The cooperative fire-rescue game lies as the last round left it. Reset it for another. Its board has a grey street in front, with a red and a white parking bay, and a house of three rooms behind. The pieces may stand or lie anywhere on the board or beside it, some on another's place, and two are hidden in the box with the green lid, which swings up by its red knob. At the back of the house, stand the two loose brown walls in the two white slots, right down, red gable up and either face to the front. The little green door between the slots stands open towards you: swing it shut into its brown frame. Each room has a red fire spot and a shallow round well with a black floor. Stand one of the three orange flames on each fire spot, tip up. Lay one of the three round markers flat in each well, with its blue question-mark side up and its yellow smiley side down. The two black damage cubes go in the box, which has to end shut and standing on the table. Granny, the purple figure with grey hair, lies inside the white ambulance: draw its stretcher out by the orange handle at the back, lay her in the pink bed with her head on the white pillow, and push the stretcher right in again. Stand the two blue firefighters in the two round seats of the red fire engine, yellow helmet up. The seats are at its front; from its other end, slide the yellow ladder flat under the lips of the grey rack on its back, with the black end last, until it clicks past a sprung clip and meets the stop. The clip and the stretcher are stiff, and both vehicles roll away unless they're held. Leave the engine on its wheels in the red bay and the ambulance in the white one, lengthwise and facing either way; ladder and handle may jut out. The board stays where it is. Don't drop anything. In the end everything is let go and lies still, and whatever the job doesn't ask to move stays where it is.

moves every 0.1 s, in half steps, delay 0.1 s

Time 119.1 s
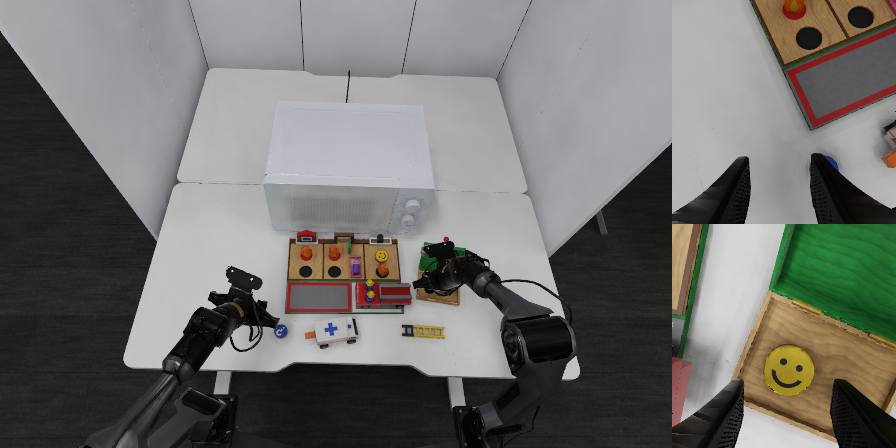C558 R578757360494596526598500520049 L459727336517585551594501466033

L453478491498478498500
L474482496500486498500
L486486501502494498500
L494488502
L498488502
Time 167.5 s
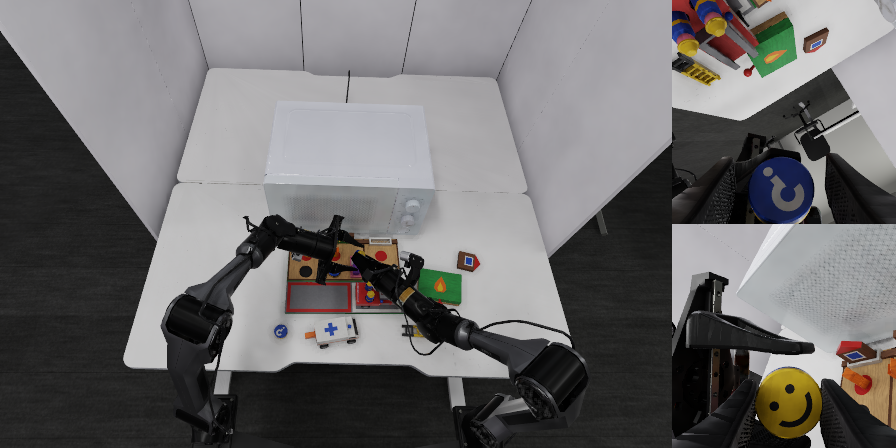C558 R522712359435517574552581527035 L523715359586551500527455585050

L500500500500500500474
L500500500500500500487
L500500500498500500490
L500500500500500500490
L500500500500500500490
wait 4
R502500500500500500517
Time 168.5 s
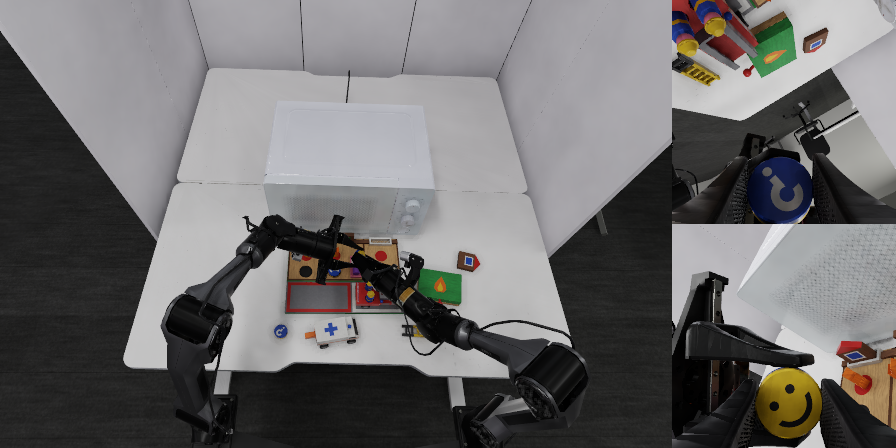C558 R522712359435517574552581527035 L523715359586551500527454585035

R502500500500500500517
R500500502500500500511
hold
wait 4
R511498487
R524496476500502500500
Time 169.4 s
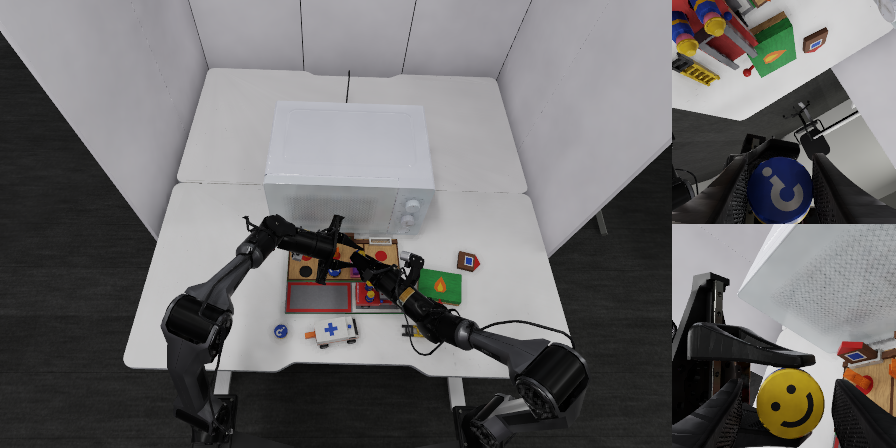C558 R523711358435516574551582527051 L523715359586551500527454585035

R551498454501502490500
R572502439502504478500
R598520437503504450500 L484492501500496500490
R616540440499504426500 L466484502500492500490
R622552445492502412500 L448486506519486509490
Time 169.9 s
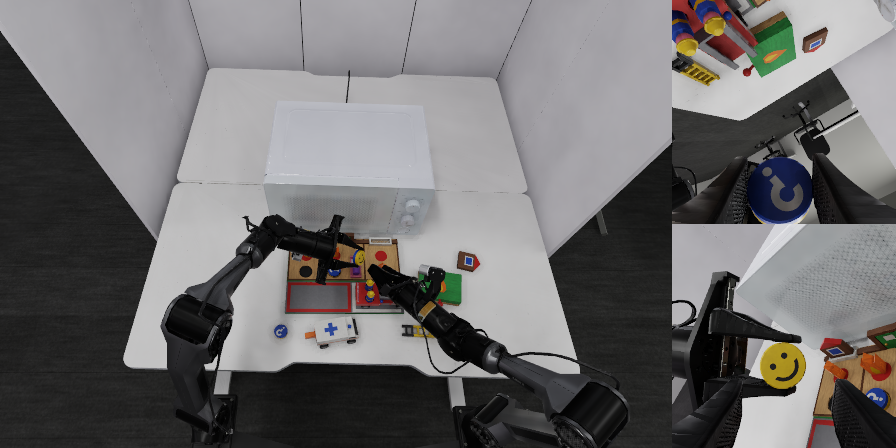C558 R538709348441525577566570528051 L522714359586551501526454585035

R621558447488498409500 L435494511535480520490
R619558450480494407500 L433528521557482536490
R619550452474492410500 L436556531570486549490
R609542450467488422500 L442574534576494561490
R603540449461492435500 L448576532577502565490
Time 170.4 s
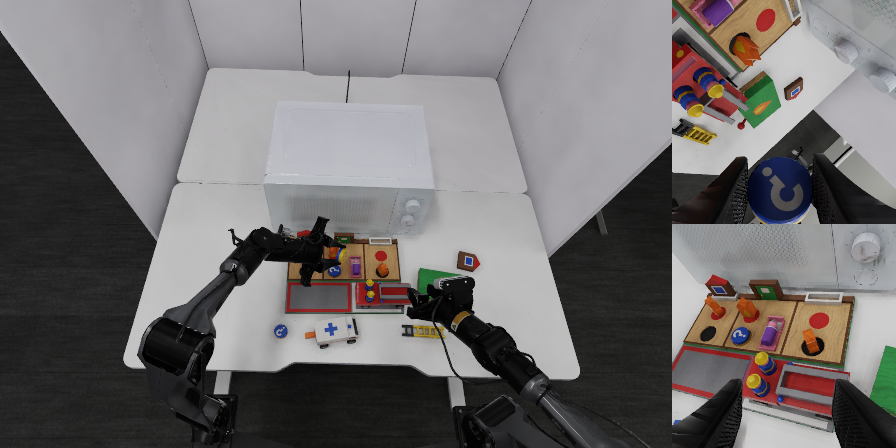C558 R562719338466564569594522526051 L510719362571563530532433567035

R589534454462496450500 L452570529577508567490
R575528459467500462500 L452564531577512567490
R558522468474502474500 L454558529575518569490
R546516475481502483500 L456554529573522571490
R529508484489502491500 L458556529569524571490
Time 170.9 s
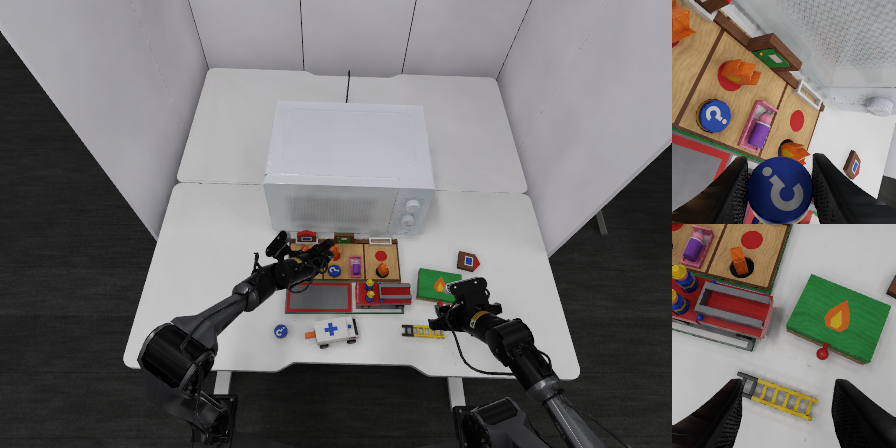C558 R577724331485583554597502524051 L502732367545567559569432525035

R513504489494500494500 L458562529567526574490
R501500492 L454568529563526576490
R500500494 L454568529559526574490
R502500494 L460568527553528568490
R502500494 L464566525547528565490
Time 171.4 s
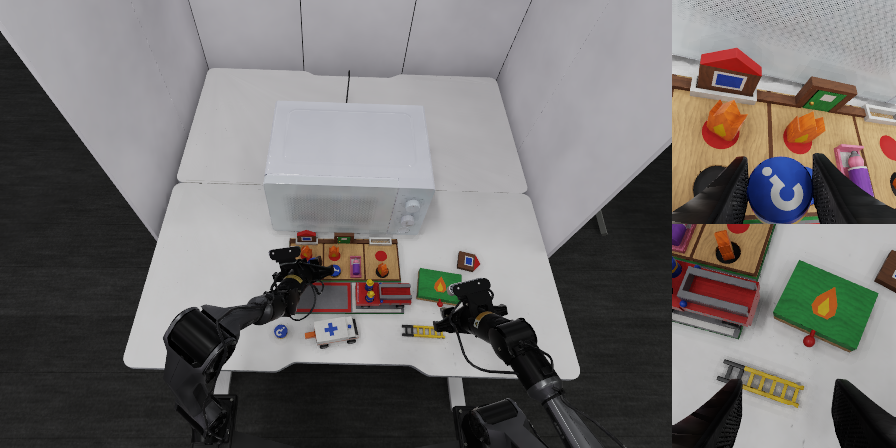C558 R578725330487584553597501523051 L493747373526557578595472488035

R502500496 L473564518534524550490
L483562511523520541490
L488552507510512525490
L492544503503506516490
L494524500501504508490
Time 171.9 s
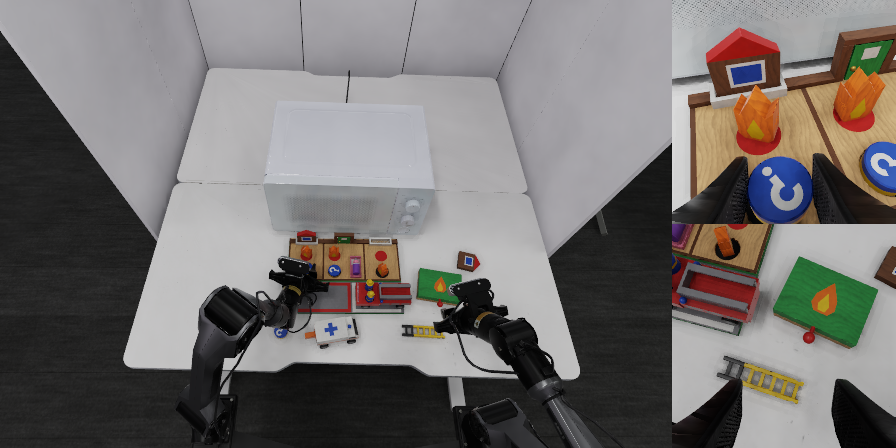C558 R578725330487584552597501523051 L490760375522554581597499474035

L496508502
L498498504
L498498504
L498498504
L498498504
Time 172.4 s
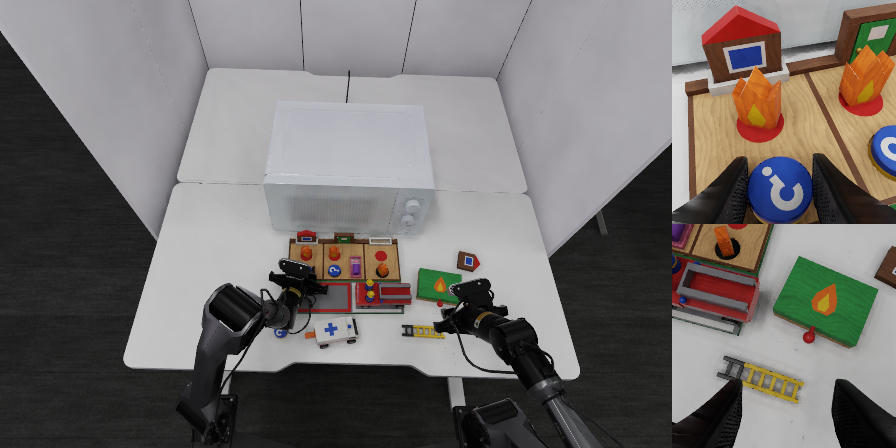C558 R578725330487584552597501523051 L489762375522554581596500473035

L498498502
hold
hold
hold
hold
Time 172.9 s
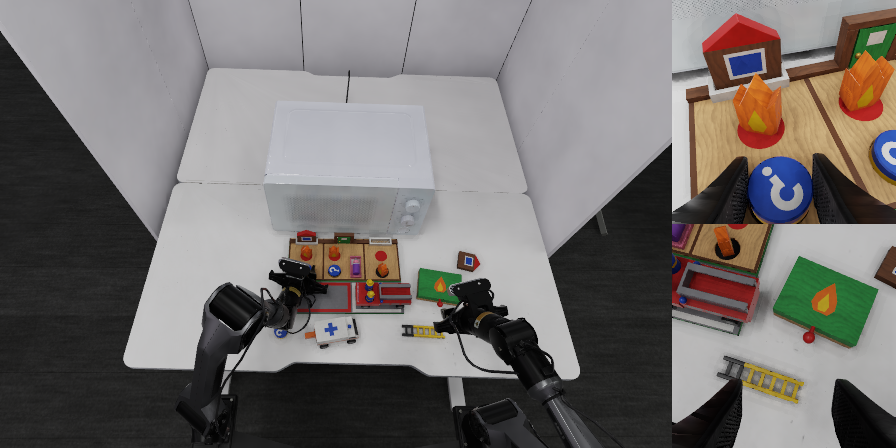C558 R578725330487584552597501523051 L489761375523553582596501473035

L498506498
L498508500
L500510498
L502512496
L502510496
L504510496502500498490
L504506498504500498490
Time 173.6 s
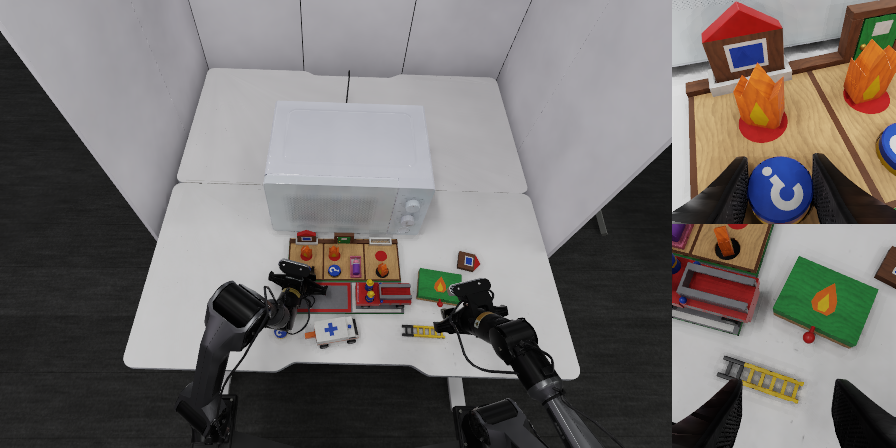C558 R578725330487584552597501523051 L489763376522552582596502473035

L504506498506500496490
L502506496
L502504496
L502504496
L502506494
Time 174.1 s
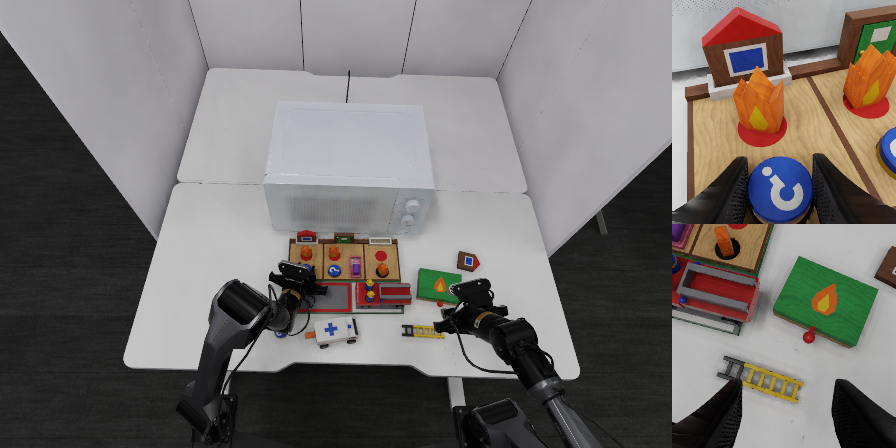C558 R578725330487584552597501523051 L489763376523549584596501473035

L502506494
L500504496
L500504496
hold
hold
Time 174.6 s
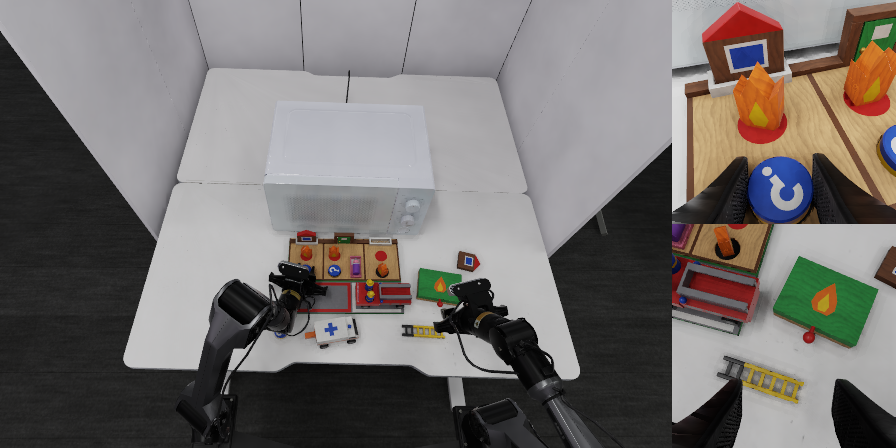C558 R578725330487584552597501523051 L489764376523549584596501473035

R500500500500500500483 L502502498498500500516
R500500500500500500483 L502500498500500500516
R500500500500500500491 L502500498500502500511
hold
hold
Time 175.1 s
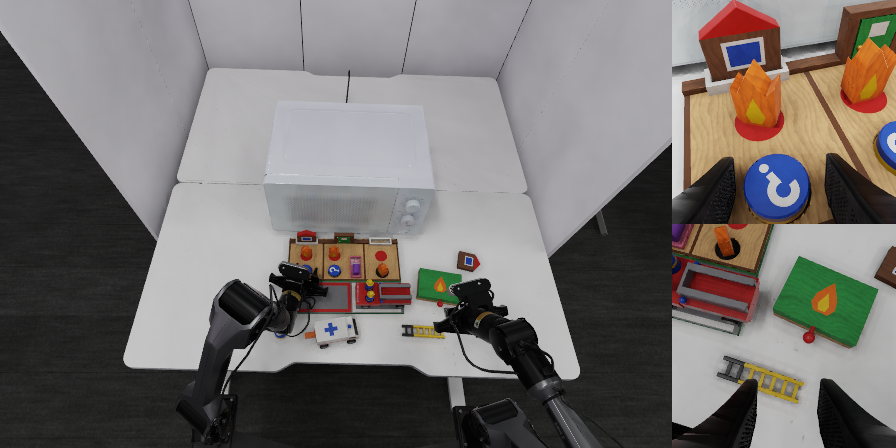C558 R578725330487584552597501523034 L490764375524550583596501472050

hold
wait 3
R489506513 L497488492
R478514526 L495476482
R456526555500498502500 L483452463498502498500
R439538580502496502500 L474436450492504497500
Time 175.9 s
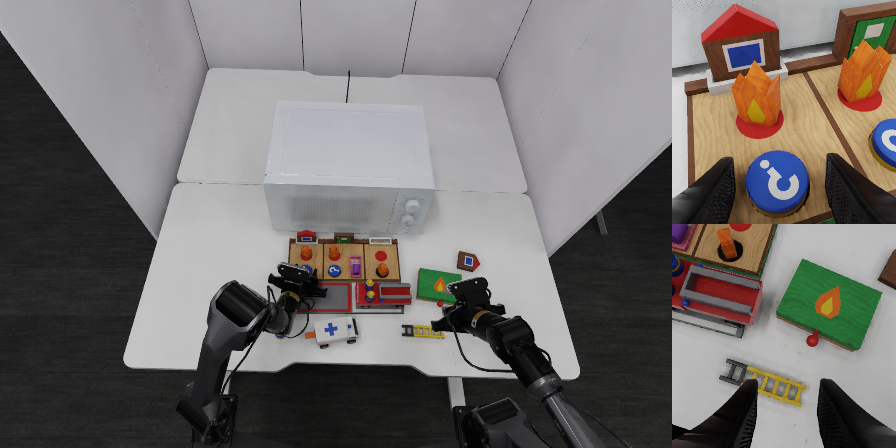C558 R576726332487585551597501524034 L489760373525550583596500472050

R423548604502484500500 L455428433480504495500
R412554616502474500500 L439430424468504496500
R408556619502464500500 L428438423462504501500
R406554617500460500500 L428446423460504505500
R413550604500468500500 L431452425463504509500
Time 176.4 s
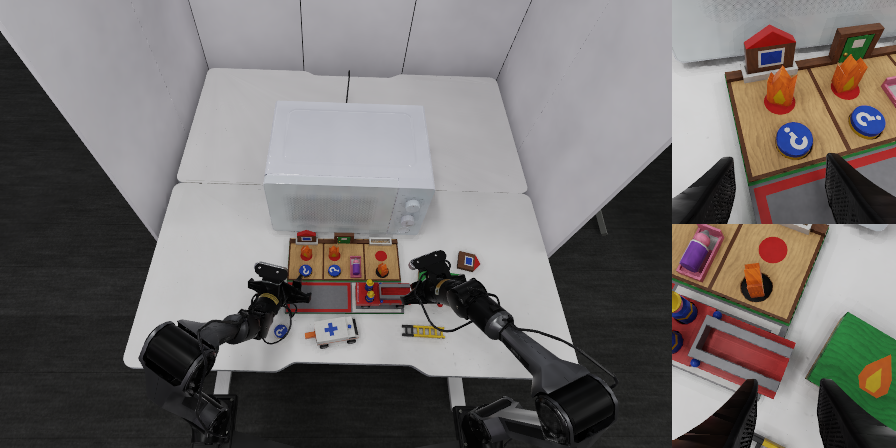C558 R559739355479587545591501540034 L477744359528563572595490472050

R420548592502478500500 L431452425465504512500
R439546572502488502500 L433450426467504516500
R450546560502494502500 L433444432469500520500
R467542540 L434444438475498522500
R476536528 L436446440479496519500
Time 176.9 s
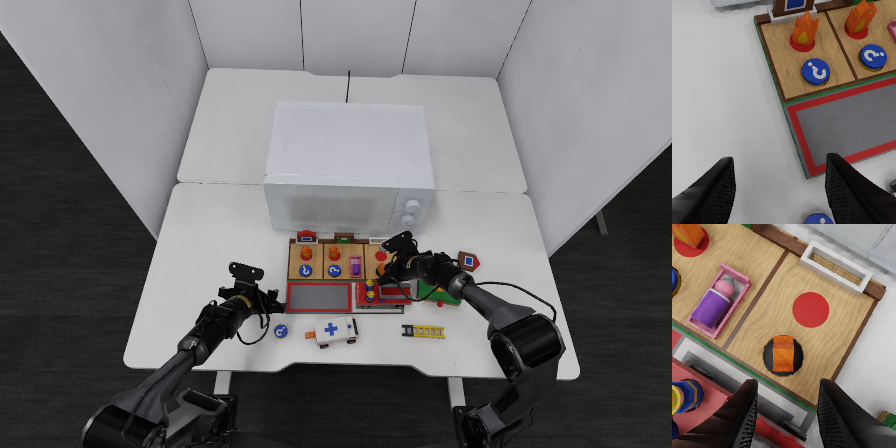C558 R547749369475587542587501549034 L463733344521580556595495471050

R487522515 L444452448485496515500
R491510509 L453456455491496513500
R494502506 L464464466497496508500
R494500504 L472470476500496506500
R494502504 L485480489
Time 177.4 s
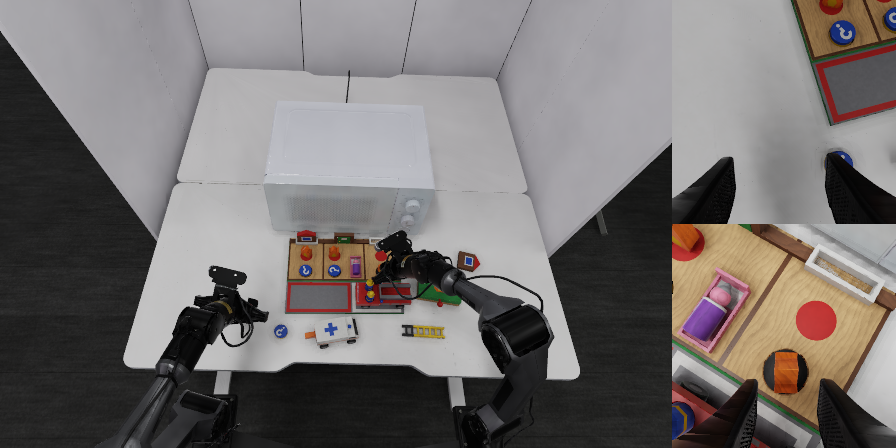C558 R546751371475587543587501549034 L454726335513585550597499475050

R494502504 L494486496
R496502502 L498488502
L498488502
L500490502
L500490502
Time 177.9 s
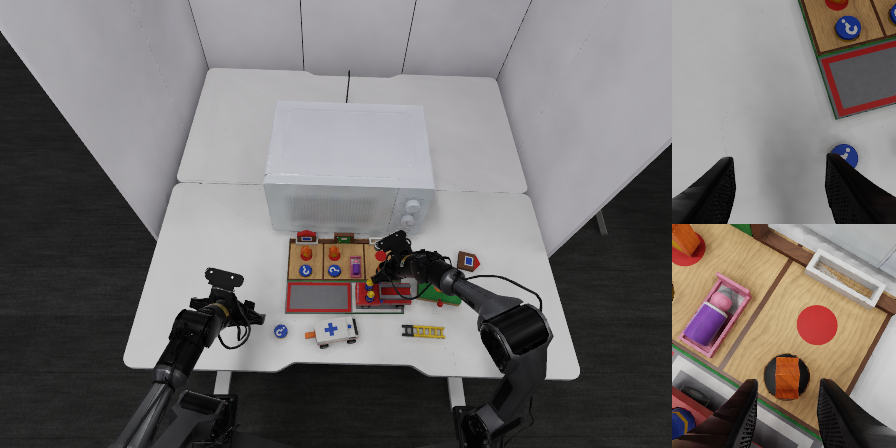C558 R545751371475586543587501549034 L453725334512585551597501475050

L500492502
L500494502
hold
hold
hold
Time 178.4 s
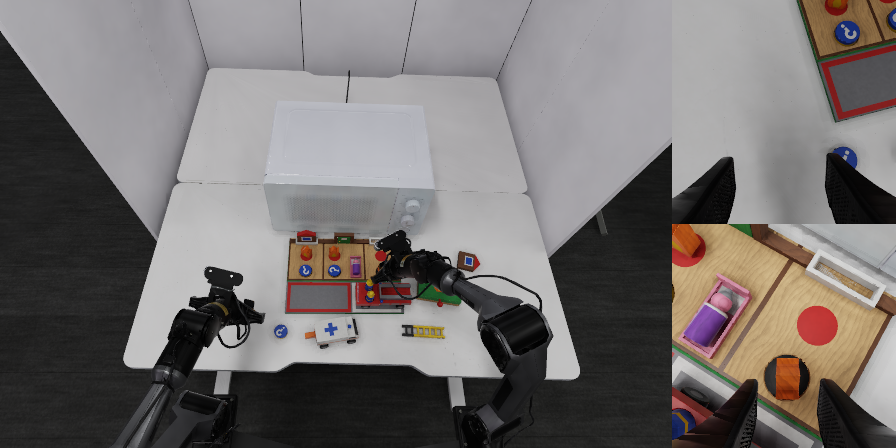C558 R545751371475586543587501549034 L453724335512585551597501475050

hold
R498514504
R495526508
R493540513
R491544515
R491538515
R493528515
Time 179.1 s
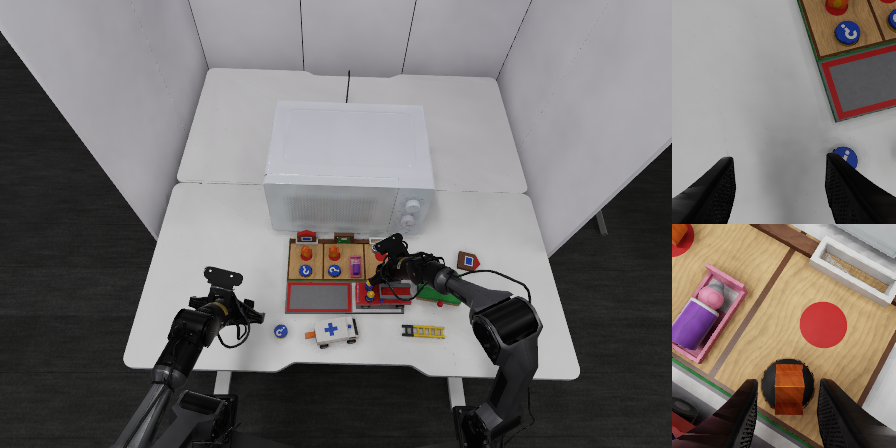C558 R544760373475587542587501549034 L453724335512585551597501475050

R495512512
R497502510
R498496506
R498496506
R498496504
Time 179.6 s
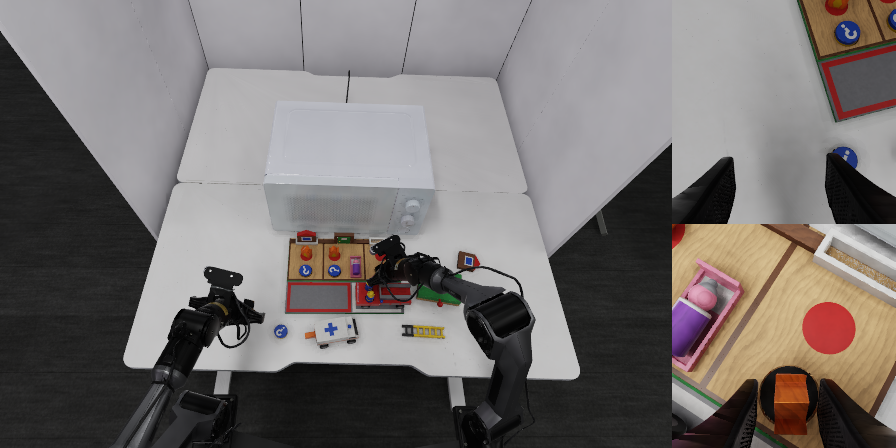C558 R544762374475587543587501549034 L453724335512585551597501475050

R498496504
R498496504
hold
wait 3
R500500500500500500473
R500500498500500500473
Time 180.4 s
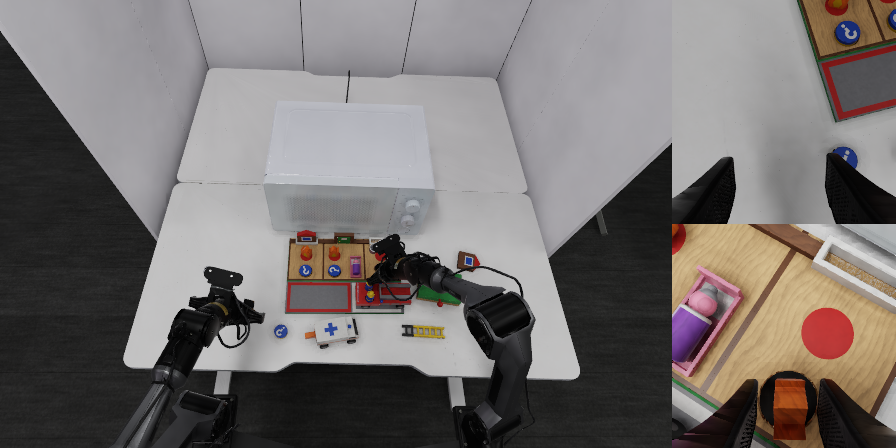C558 R543761374474586543587501549020 L453724335512585551597501475050

R500500498500500500487
R502500500500500500492
R502500500500500500492
R502500500500500500492
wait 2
R502484500504500502490
R502468502506500502490
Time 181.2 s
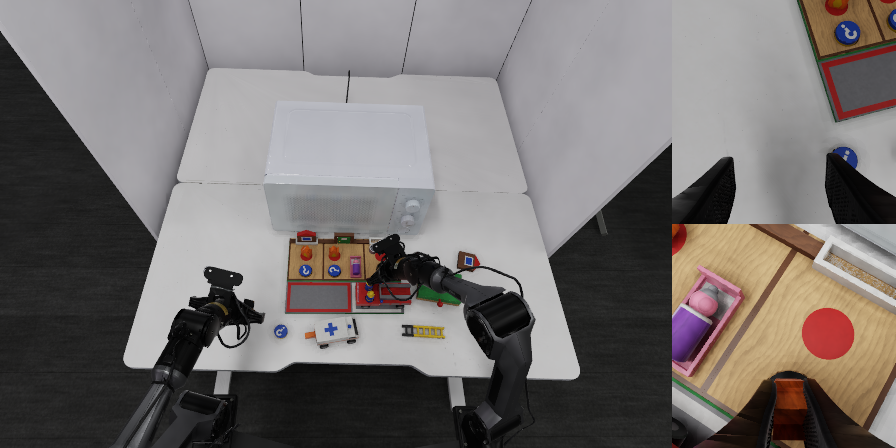C558 R543761374474586543587501550015 L453724335512585551597501475050

R503448516508500501490
R506436528506500502490
R506448552
R507464570
R506502558496502498490
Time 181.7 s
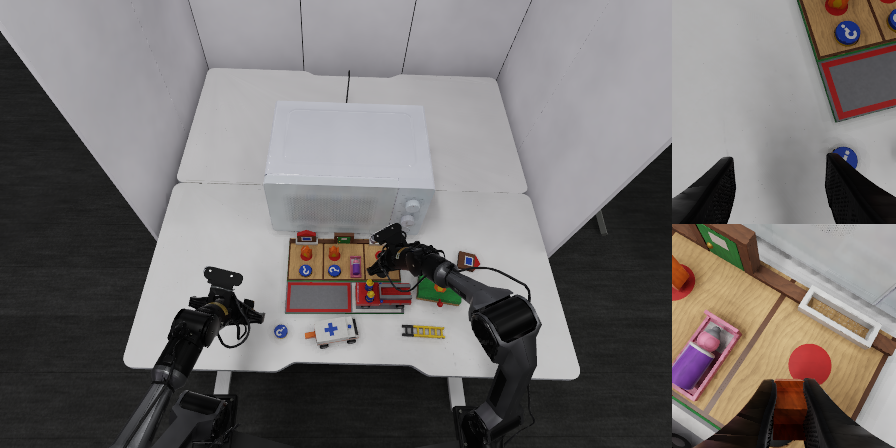C558 R543751383473583548586499550016 L453724335512585551597501475050

R506538536492502497490
R507550512488502497490
R506546502488502497490
R504526500492502499490
R504510500
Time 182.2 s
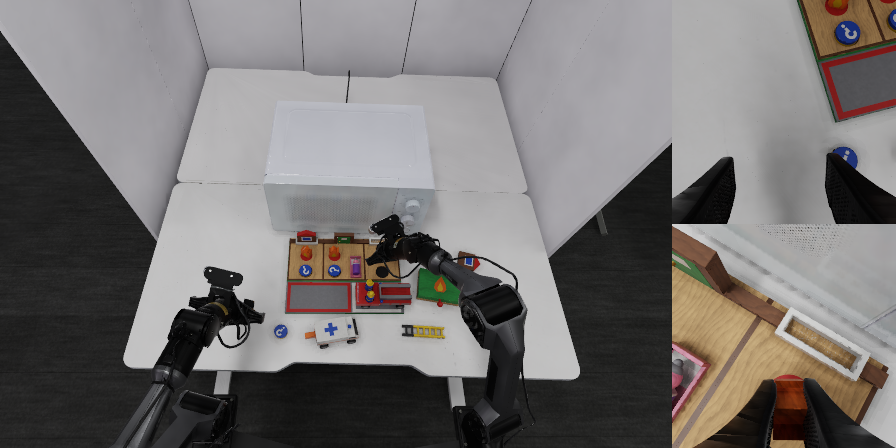C558 R543758387475586545587500549016 L453724335512585551597501475050

R504502500
hold
hold
R504502498
R504502498
hold
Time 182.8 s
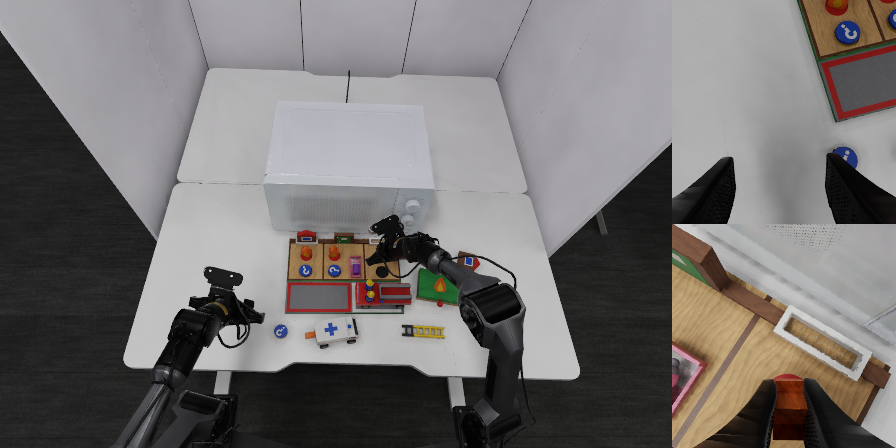C558 R544758387475586544587500549016 L453724335512585551597501475050

hold
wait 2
R498506502
R500510504
R500514504
R500514504
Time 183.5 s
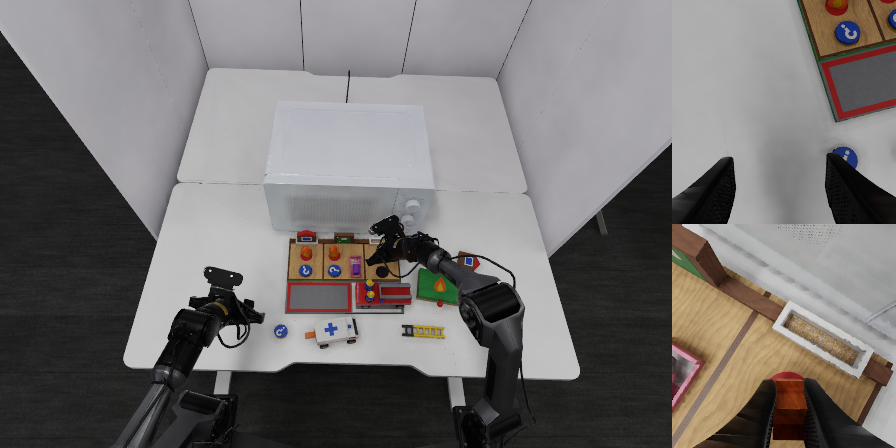C558 R544760387475587543587501549016 L453724335512585551597501475050

R498508504
R498502506
R498502504
R498502504
R498502504
R498502504
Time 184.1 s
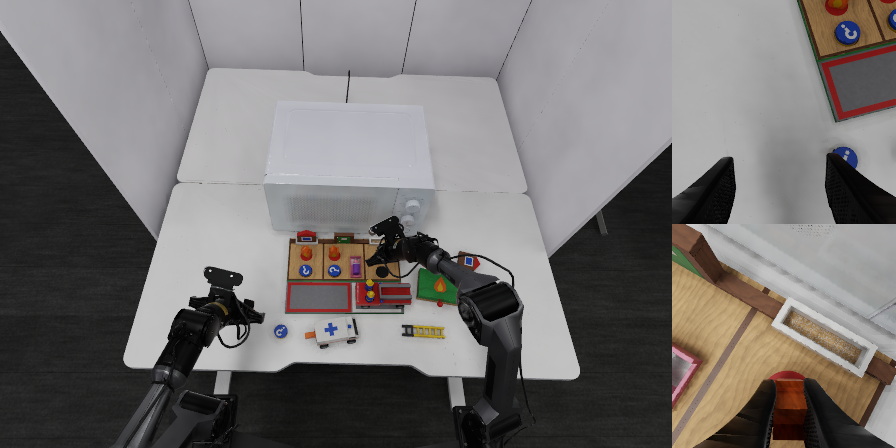C558 R544760387475587543588501548016 L453724335512585551597501475050

hold
hold
hold
hold
hold
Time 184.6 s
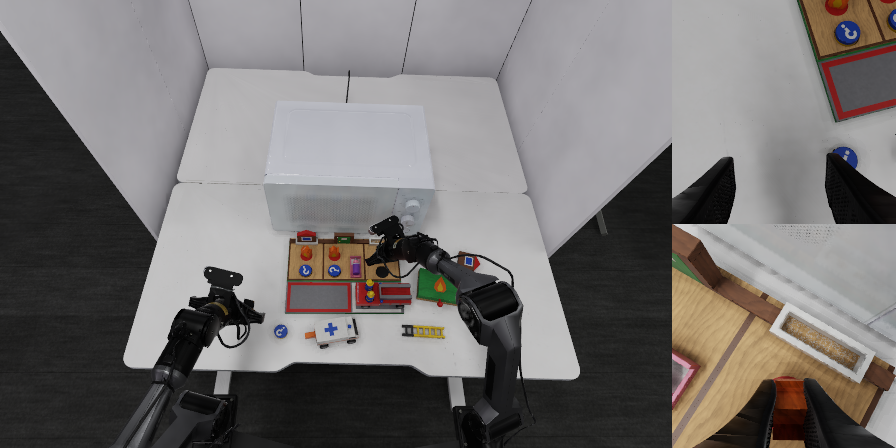C558 R544760388475586544587501549016 L453724335512585551597501475050

hold
R502502498500498500533 L500500500500500500531
R502502498500498500533 L500500500500500500531
R500502498500500500523 L500500500500500500516
hold
hold
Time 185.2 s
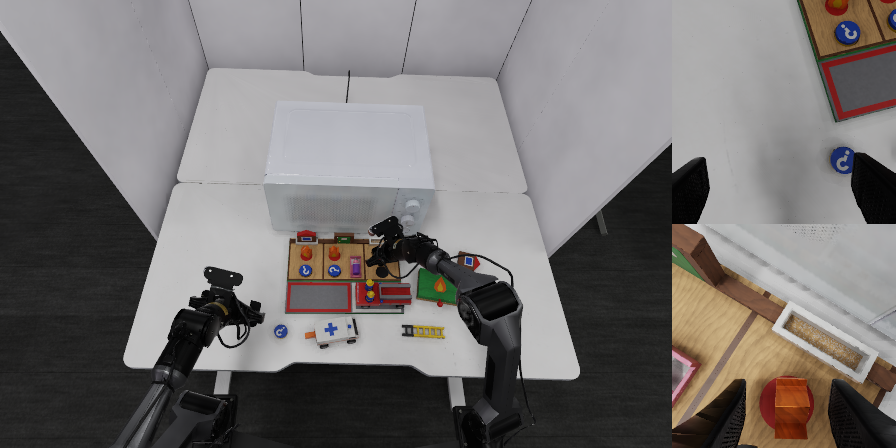C558 R544761388474586544587501549047 L453724335512585551597501475081

hold
hold
hold
hold
R506482496 L514504503498498496500
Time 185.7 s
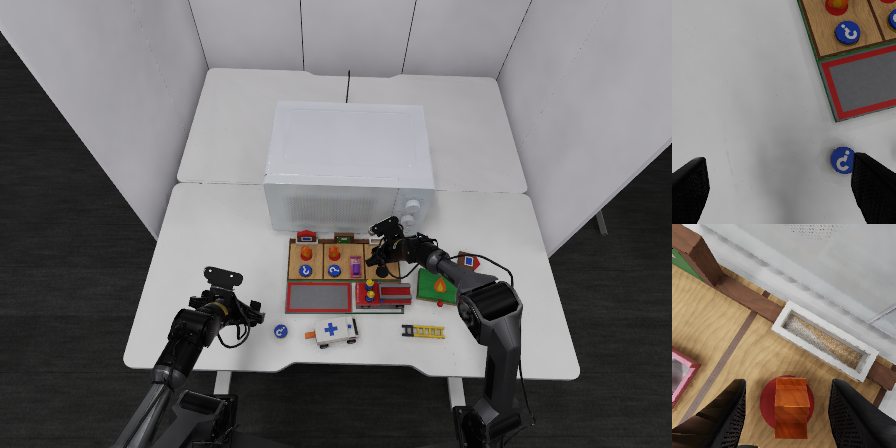C558 R544761388474586544587501549047 L453724335512585551597501475081

R509464489504500502500 L526508506494494494500
R508432473503514512500 L555516512485482487500
R507408461500528522500 L578524521477472482500
R504414442484550535500 L602532525464454470500
R505434423473564542500 L616536526455442463500
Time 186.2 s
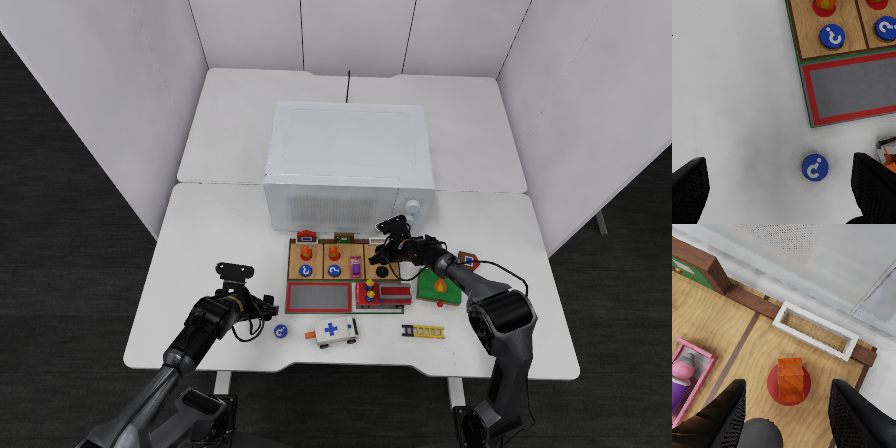C558 R546748383473583548593509536047 L465727338514589543599489489081

R508468407461574543500 L618538524449436459500
R511488403455576541500 L616536518445434456500
R515500405452578537500 L609536516443432456500
R518502409452578535500 L605534515443434456500
R518506413454580531500 L605532513443434456500
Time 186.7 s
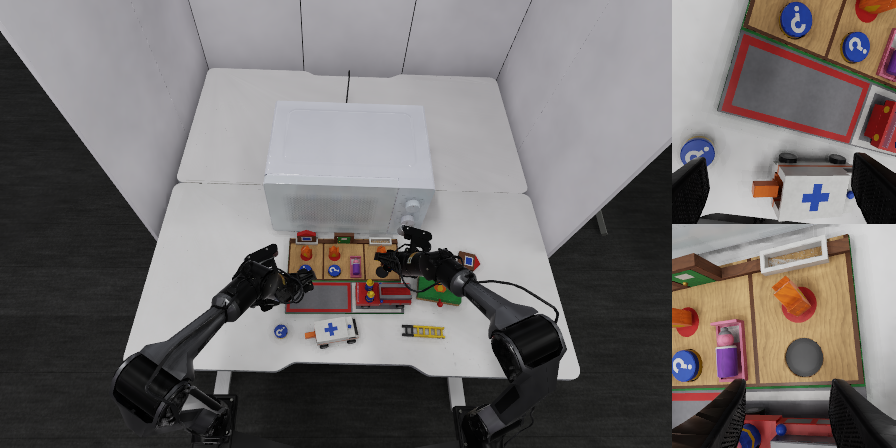C558 R548744366473588540589538476047 L487734344527595519585468542081

R520512414454582529500 L605530513443434456500
R522518414454582525500 L607530513443434456500
R524522414453582521500 L609530514443434456500
R526526412453584517500 L614530518443434456500
R526528408451584513500 L618528524445434456500
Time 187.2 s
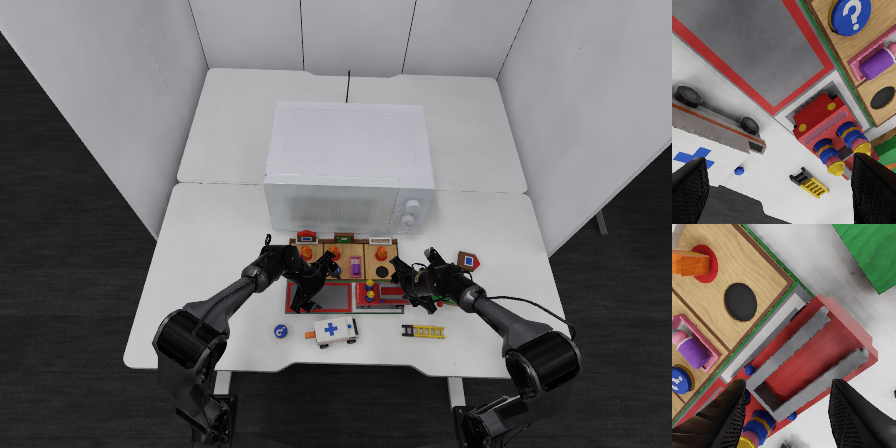C558 R553748350477593527549535420047 L509740348550587501545474585081

R528530408453580509500 L616526526449440459500
R528530408454574505500 L612526522455446465500
R521534422460562499500 L595530515464458472500
R516536435464550495500 L579532511472468478500
R511536453470532494500 L557532506481480485500
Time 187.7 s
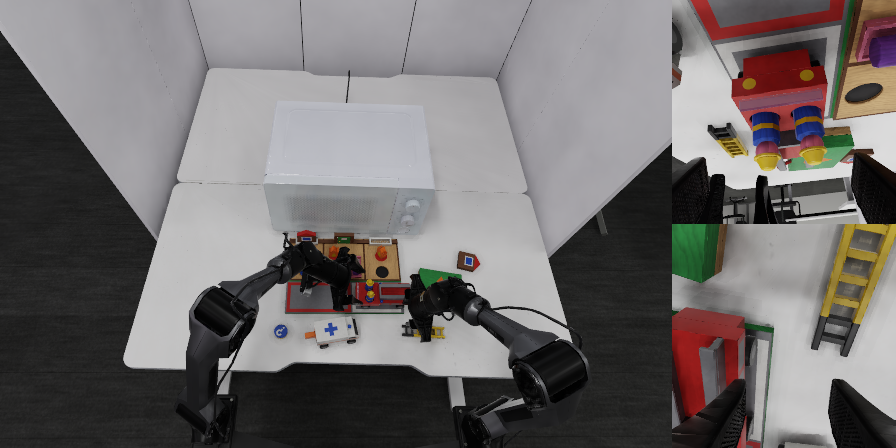C558 R557754335483598512500512401047 L529747353568573499507495600081

R508538465473518492500 L542530503489488491500
R504528476481506493500 L526520500494494494500
R503514482488502495500 L514510499
R501504486492500497500 L508504497
R501502486494498498500 L506502496
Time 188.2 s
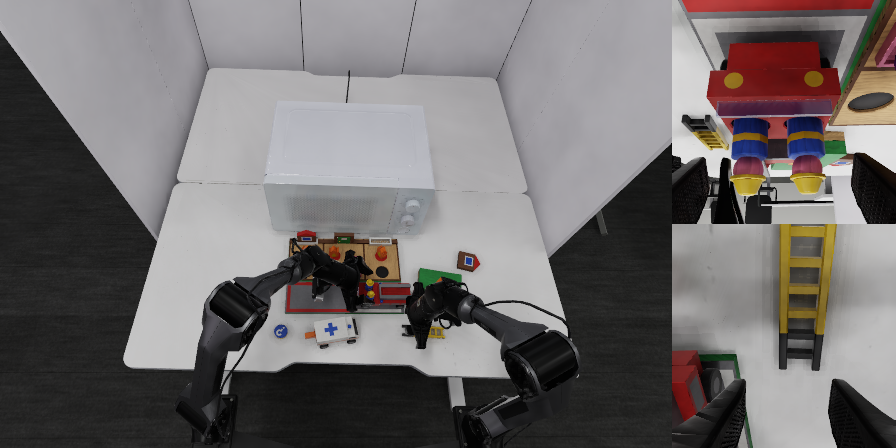C558 R558758332486599505492503400047 L534751354571571500501499600081

R501502488494498498500 L506504496
R501502488494498498500 L506504496
R501502490494498498500 L504504496
R502502494 L502502498
R500500498
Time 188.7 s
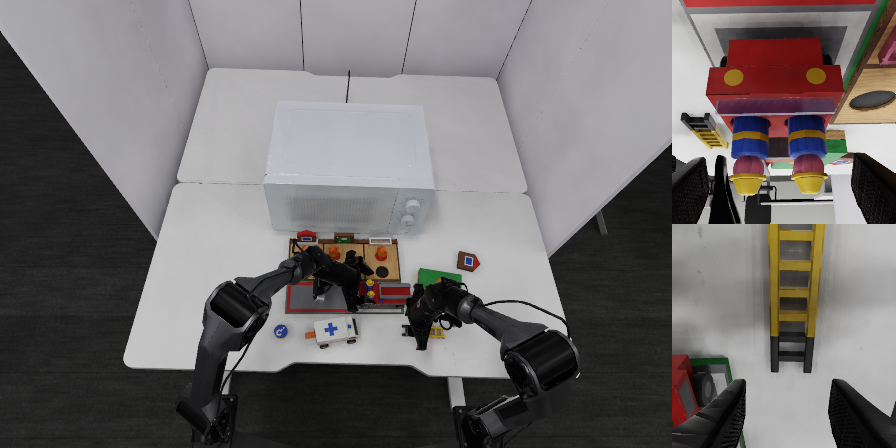C558 R559759331487599502493501400047 L535751353571570500501500600081

hold
hold
hold
R496512502 L506512500
R494526500 L514524499
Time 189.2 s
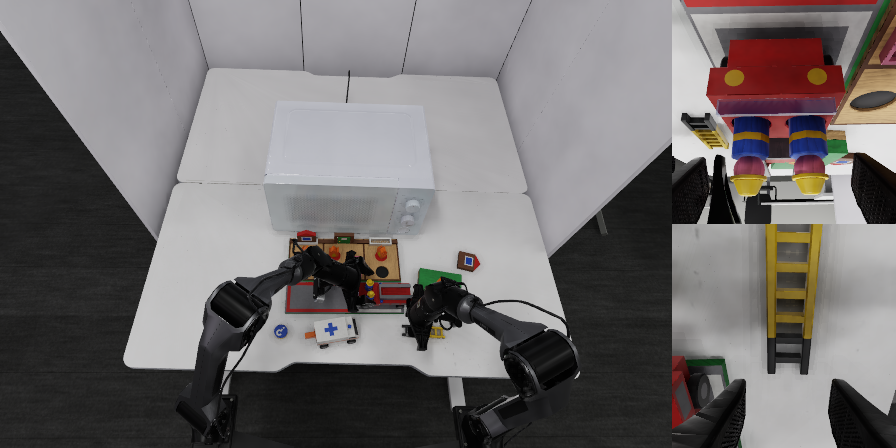C558 R559759330487599501494500400047 L535751353571570499501500600081

R490542503 L520536501
R490552503 L526542502
R494548500 L522534504
R496540500 L520526505
R498524500 L512512503
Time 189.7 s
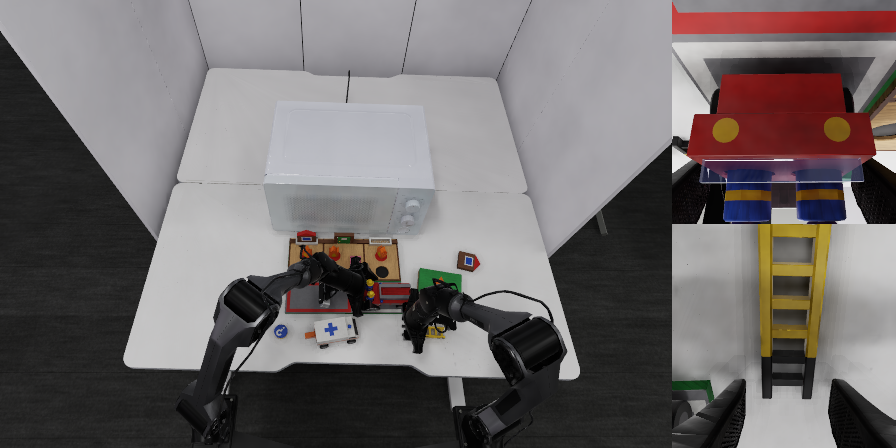C558 R558767331487599500494499400047 L539760353571571499501501600081

R498514500 L506504504
R500506498 L502498502
R500504498 L502496502
R500504496 L502496502
R500504496 L502498502
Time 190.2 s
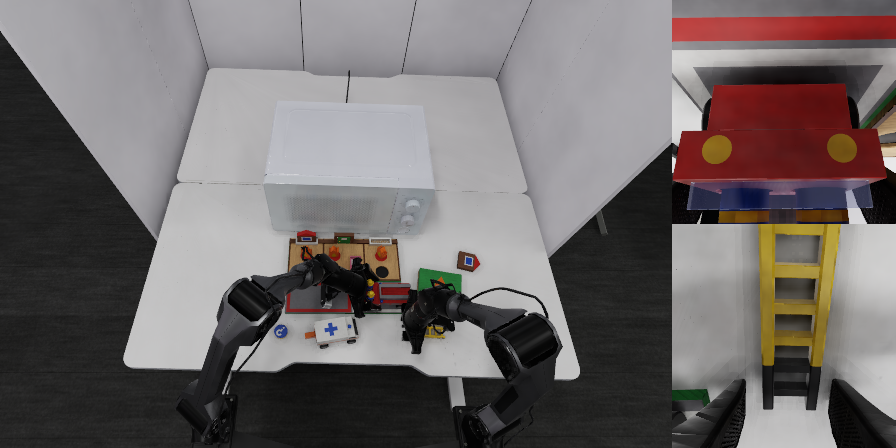C558 R557769331487599500494500400047 L539761353571571499501500600081

R500504498
hold
hold
hold
hold
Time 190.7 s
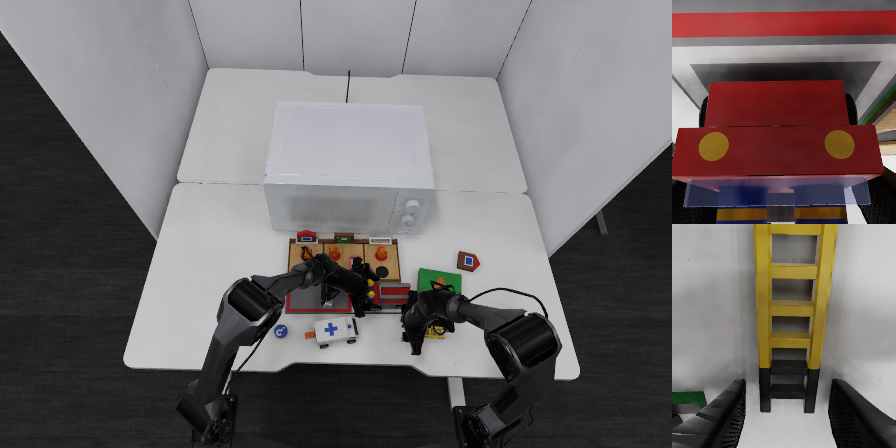C558 R557769331487599501493500400047 L540760353571571499501500600081

R500500500500502500470 L500500500500500500471
R500500500500502500470 L500500500500500500471
R500500500500502500484 L500500500500500500484
R500500500500500500489 L500500500500500500490
R500500500500500500489 L498500500500500500490
